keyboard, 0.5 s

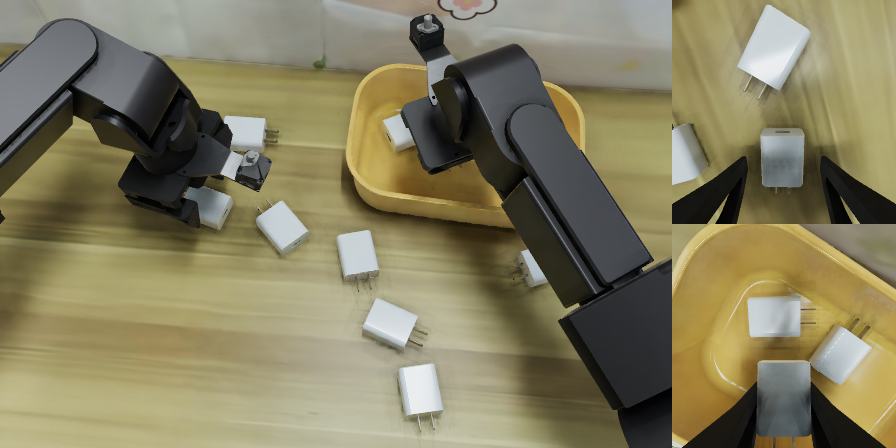R 109 703 404, -11 97 23, 92 2 38, 36. L -139 723 357, 20 98 -6, -37 1 -93, 57. Camera 763, 0 91 41, 100 0 0

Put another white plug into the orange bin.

R> a2 f14 z15 L> a2 f19 j1 x36
